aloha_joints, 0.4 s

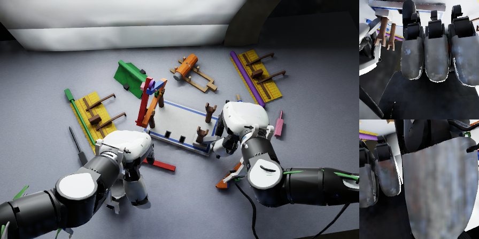R joints -33 -73 44 -89 -67 65, 401 -61 63, 11 56 -82, -94 32 9, 12, tips 24 91 78, 27 57 84, 23 74 8, 40 72 -2, 58 70 -13. L joints 36 -51 35 79 32 -49, 311 104 80, -28 -63 -72, 95 -7 -31, 90, tips 31 -132 70, 34 -18 82, 15 -76 6, 30 -74 -6, 46 -72 -18. Camera 166 40 744, 40 -2 -92, -6 -100 0
[0.623, -0.898, 0.611, 1.376, 0.565, -0.854, 0.92, 0.031, -0.132, 0.070, 0.034, -0.018, 0.082, 0.015, -0.076, 0.006, 0.030, -0.074, -0.006, 0.046, -0.072, -0.018, -0.581, -1.280, 0.771, -1.561, -1.168, 1.126, 0.13, 0.024, 0.091, 0.078, 0.027, 0.057, 0.084, 0.023, 0.074, 0.008, 0.040, 0.072, -0.002, 0.058, 0.070, -0.013]

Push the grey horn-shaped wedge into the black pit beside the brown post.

[0.623, -0.898, 0.611, 1.376, 0.565, -0.854, 0.98, 0.031, -0.132, 0.070, 0.034, -0.019, 0.082, 0.015, -0.076, 0.006, 0.030, -0.074, -0.006, 0.046, -0.072, -0.018, -0.597, -1.294, 0.786, -1.551, -1.159, 1.130, 0.25, 0.023, 0.094, 0.079, 0.027, 0.055, 0.085, 0.023, 0.074, 0.008, 0.040, 0.072, -0.002, 0.058, 0.070, -0.013]
